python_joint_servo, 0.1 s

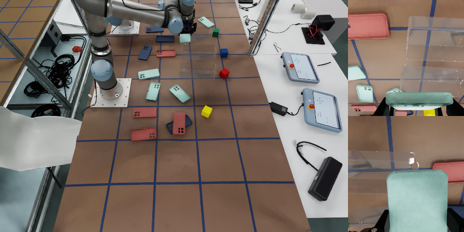R joints 102 -81 102 -116 -71 103, 501 -41 211, -1 34 -94, -100 -1 0, 73. L joints -98 -98 -106 -60 55 -100, 500 16 233, 1 -58 -81, 100 2 0, 74. Camera 431 -1136 1006, -1 50 -87, 100 -1 -1
right.servo_j([1.785, -1.410, 1.774, -2.027, -1.245, 1.796])
right.gripper.move(0.073)
left.servo_j([-1.704, -1.710, -1.851, -1.045, 0.959, -1.753])
left.gripper.move(0.074)

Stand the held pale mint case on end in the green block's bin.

right.servo_j([1.775, -1.428, 1.757, -1.988, -1.244, 1.784])
right.gripper.move(0.088)
left.servo_j([-1.677, -1.708, -1.851, -1.074, 0.961, -1.709])
left.gripper.move(0.050)
